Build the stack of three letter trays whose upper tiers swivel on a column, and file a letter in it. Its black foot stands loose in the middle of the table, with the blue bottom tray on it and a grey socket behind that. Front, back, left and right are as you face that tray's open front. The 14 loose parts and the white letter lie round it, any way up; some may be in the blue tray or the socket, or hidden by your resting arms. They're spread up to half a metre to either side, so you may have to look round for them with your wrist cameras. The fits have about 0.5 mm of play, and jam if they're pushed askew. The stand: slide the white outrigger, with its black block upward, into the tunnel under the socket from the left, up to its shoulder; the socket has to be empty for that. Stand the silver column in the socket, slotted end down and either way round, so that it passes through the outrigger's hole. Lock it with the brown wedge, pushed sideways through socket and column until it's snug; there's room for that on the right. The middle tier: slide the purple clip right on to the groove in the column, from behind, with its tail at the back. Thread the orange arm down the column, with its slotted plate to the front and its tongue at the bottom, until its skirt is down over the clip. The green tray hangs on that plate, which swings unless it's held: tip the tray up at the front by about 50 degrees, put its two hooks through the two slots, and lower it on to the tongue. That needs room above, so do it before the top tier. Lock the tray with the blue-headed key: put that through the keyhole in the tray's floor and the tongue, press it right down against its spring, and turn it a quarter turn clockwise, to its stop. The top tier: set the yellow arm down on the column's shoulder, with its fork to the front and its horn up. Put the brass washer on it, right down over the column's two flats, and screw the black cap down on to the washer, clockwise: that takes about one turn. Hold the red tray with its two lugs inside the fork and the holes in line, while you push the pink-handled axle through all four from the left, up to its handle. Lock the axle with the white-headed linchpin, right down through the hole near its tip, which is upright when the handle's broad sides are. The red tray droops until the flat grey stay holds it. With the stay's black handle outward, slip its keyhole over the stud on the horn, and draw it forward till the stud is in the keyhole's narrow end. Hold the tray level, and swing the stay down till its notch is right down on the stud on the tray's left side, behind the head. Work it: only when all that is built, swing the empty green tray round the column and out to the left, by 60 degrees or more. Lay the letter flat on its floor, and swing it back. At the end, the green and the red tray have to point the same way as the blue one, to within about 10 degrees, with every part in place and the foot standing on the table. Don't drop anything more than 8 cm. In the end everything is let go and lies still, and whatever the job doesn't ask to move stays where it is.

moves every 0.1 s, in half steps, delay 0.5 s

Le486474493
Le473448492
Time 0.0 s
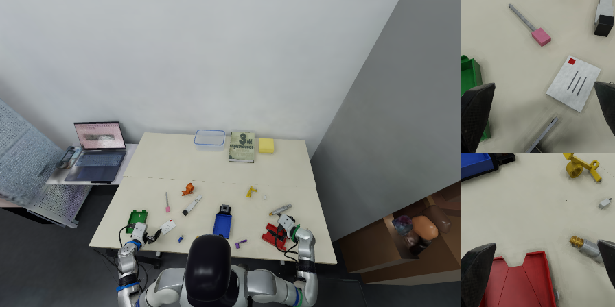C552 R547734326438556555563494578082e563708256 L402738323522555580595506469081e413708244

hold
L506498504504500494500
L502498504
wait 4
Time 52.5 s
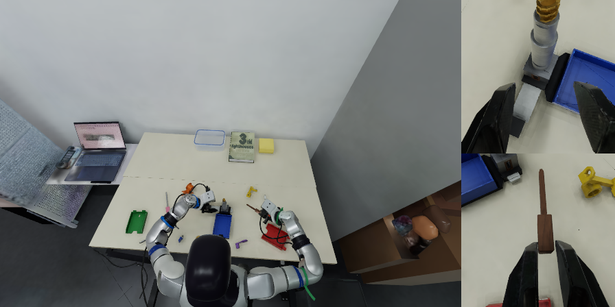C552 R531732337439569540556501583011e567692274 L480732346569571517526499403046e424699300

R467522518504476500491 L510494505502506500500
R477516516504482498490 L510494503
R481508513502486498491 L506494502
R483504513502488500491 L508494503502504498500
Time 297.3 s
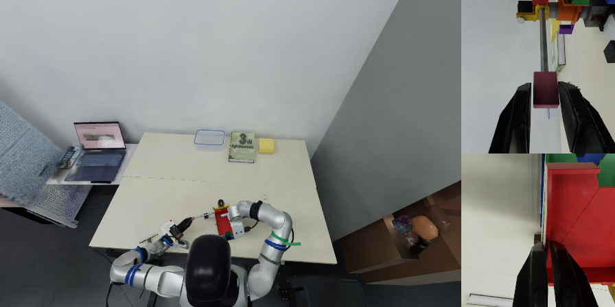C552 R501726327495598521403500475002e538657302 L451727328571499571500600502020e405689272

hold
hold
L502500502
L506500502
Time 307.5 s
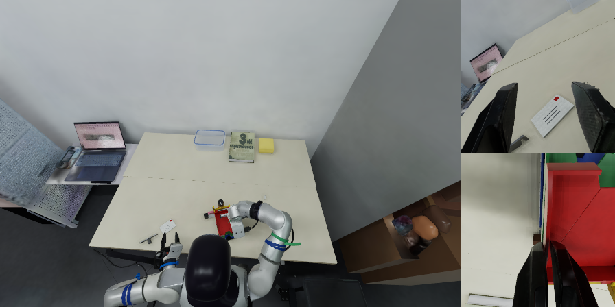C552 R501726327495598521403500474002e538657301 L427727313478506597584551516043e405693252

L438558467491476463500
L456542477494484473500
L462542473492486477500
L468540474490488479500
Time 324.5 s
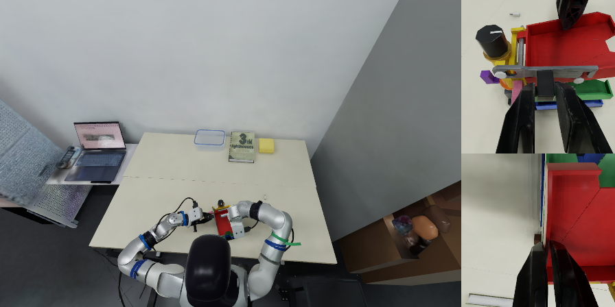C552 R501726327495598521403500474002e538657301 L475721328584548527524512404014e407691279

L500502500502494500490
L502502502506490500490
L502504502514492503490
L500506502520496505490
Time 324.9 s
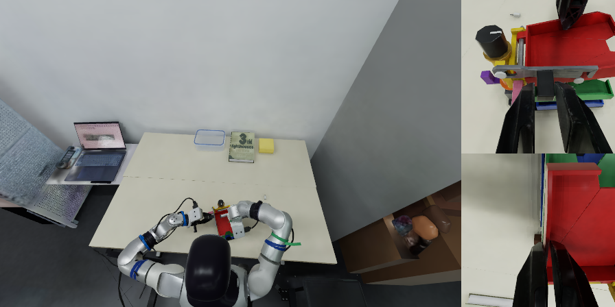C552 R501726327495598521403500474002e538657301 L475721328584548527524513404014e407691279

L500508502525502508490
L500510502529504510490
L500508502519504507490
L500504498510502505490
L500504498
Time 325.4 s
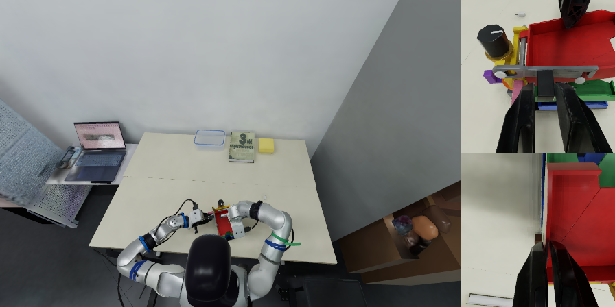C552 R501726327495598521403501474002e538657301 L476722328582547533527518405014e407691278

L500504498
L500504498
hold
hold
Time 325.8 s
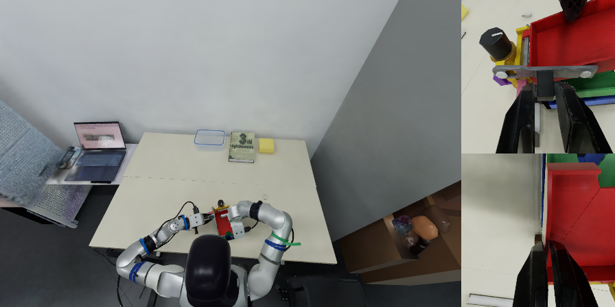C552 R501726327495598521403501474002e538657301 L475723328580546538525532409013e406692277

hold
L500502500500500500514
L500502500500500500513
L500502500500500500510
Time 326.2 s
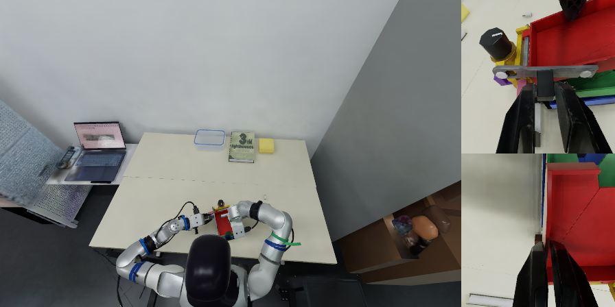C552 R501726327495598521403501474002e538657301 L476723328580546538525533409013e406692277

L500496502
L500496502
L500496502
L500496504
L500496504
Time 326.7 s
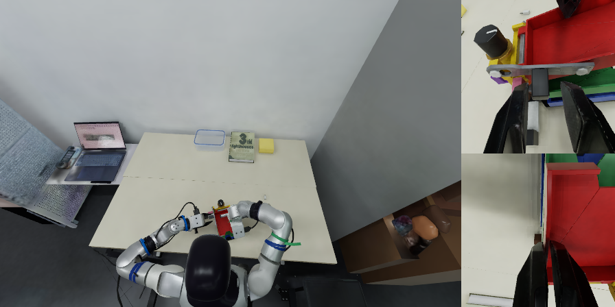C552 R501726327495598521403500474002e538657301 L475724328580547538524533409024e406692277

hold
hold
hold
R500502500500500500514
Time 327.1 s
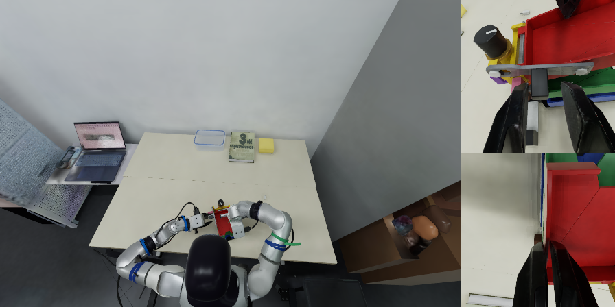C552 R501726327495598521403500474002e538657301 L475724328580547538524533409024e406692277

R500502500500500500513
R500500500500500500509
hold
hold
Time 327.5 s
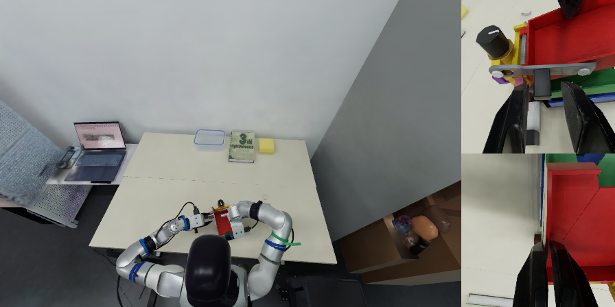C552 R501726327495598521403500474002e538657301 L475723328580546538524533409024e406692277

hold
hold
hold
hold
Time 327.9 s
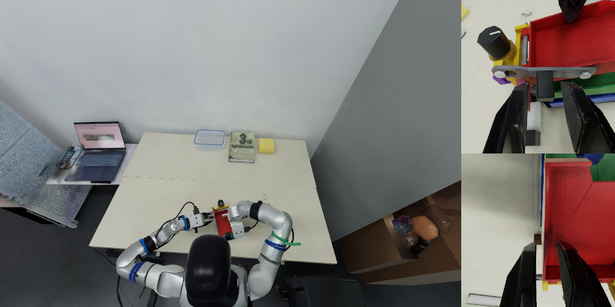C552 R501726327495598521403500474013e538657301 L475723328580546538524533409024e406692277

hold
R502482496 L492496495
R503464490 L485492491
R519448483492496495500 L479488488
R532448472484490493500 L481484487
R557466484481488489500 L485482489
R574488498483488487500 L487482491498500496500
R578502506485488487500 L491484491
R577514522493494487527 L498478498492498495500
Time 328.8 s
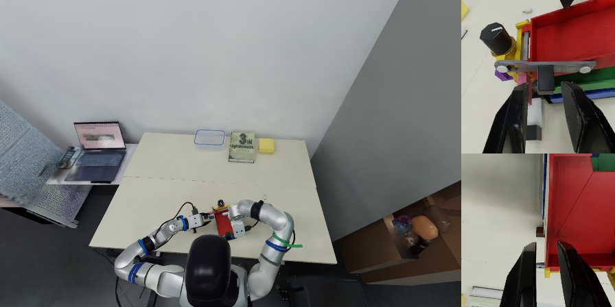C552 R502722327495597523403501474013e539655300 L473723328579547539524534409024e406690275

R574524532499498492527 L504472502490498497500
R573528540504500494515e527542508 L508470505486496497500
R552518530504500494500 L504484502488496499500
R544516533508502497500 L506486504488494497500
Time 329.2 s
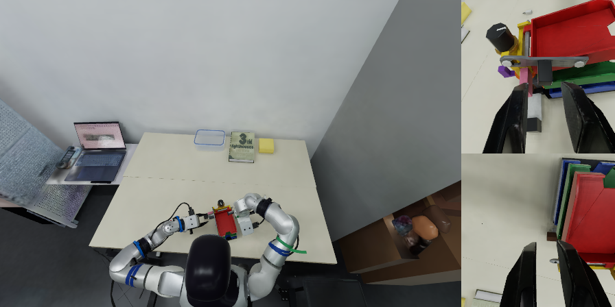C552 R510716326499599514405503469013e543653297 L470720326580547539524534409024e405686273

R547520542512506499500 L508482507486494497500
R562532549514510499500 L513476509484494495500
R545520538512506499500 L508486507486494497500
R541520539514508501500 L508492507486494497535
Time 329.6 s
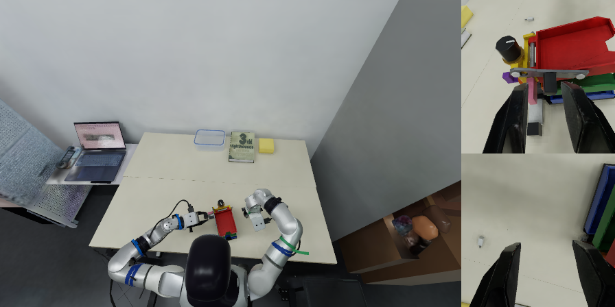C552 R523720331503599512405507468040e547658297 L471715327580546537525530408024e405684273

R543526545518512503500 L507492509486494497535
R554536556524516504500 L511486511484492497522
R537522541518510501500 L503496508486492499500
R531522544520512504500 L505500508484492499500
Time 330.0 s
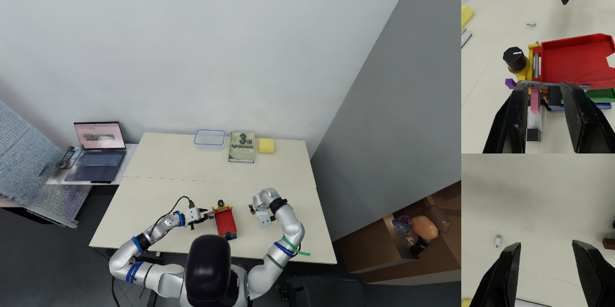C552 R531725337503599517404508472040e550664298 L473711328581546537528524407024e405683276

R530530548522516506500 L509500511484492497500
R532534551524518506500 L511496513484492497500
R522528550524516506500 L507504511484492497500
R511524543521514508500 L505508510486492497500
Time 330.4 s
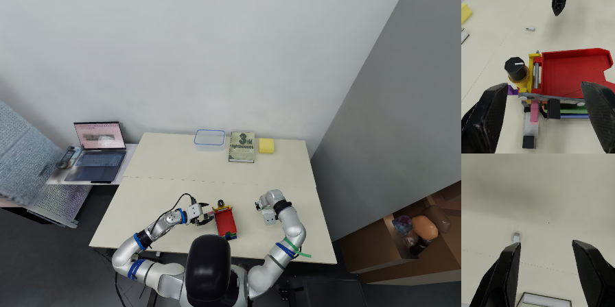C552 R539730343503597525402508480040e552668297 L476708329581547535530518407059e406684279

R505522538519514507500 L505510508488494497500
R506518533516512505500 L503506508490496499500
R502512524512508503500 L502506506492496499500
R503508518510506503500 L500506506492496499500
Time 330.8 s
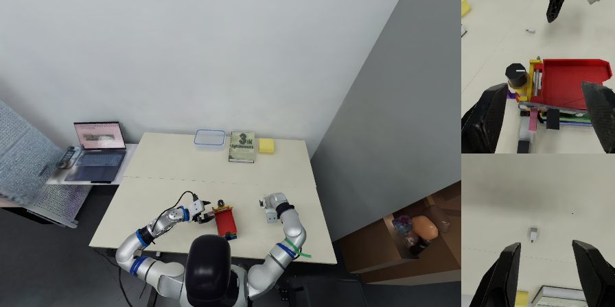C552 R544736350503593535401506491040e553673298 L478706331581548535534511407059e408685283

R501508516508506503500 L502506504492496499500
R501510516508506505500 L502504506494496500500
R501510514508506505500 L504504506494496500500
R501510514508506505500 L502504506494496498500
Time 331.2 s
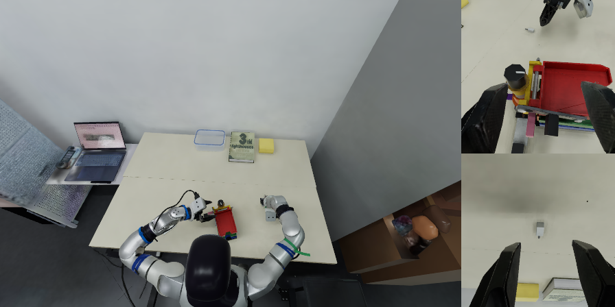C552 R545741356502590544400503499040e553677298 L480707332581548534536505407059e409686285

R497508512508504503500 L502504504494498498500
R497504510 L500504504
R498500504
hold
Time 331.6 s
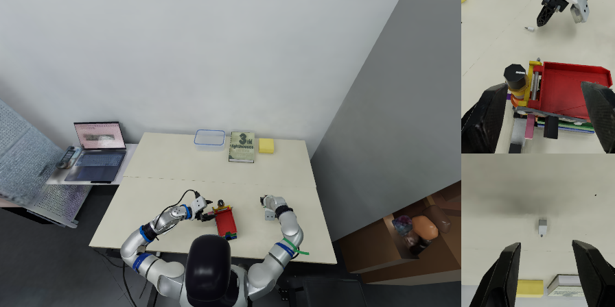C552 R546743358503588548400502502040e553679299 L480707333580549534537502407059e410686286

hold
hold
hold
hold
